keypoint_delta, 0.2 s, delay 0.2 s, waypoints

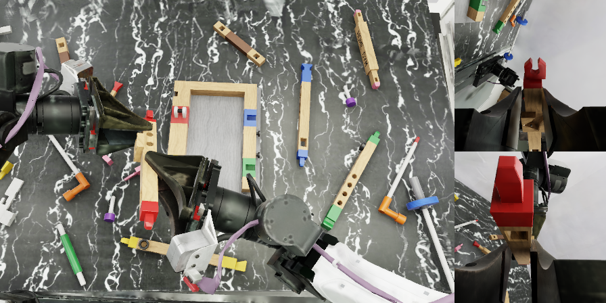R -96 526 164, -95 -17 25, 28 -83 49, 20. L -122 563 240, 88 43 21, 28 -83 49, 20. Camera 803, 2 94 34, 100 -2 0

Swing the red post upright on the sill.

R504500500503488507496511493 L500500499505489507498511494
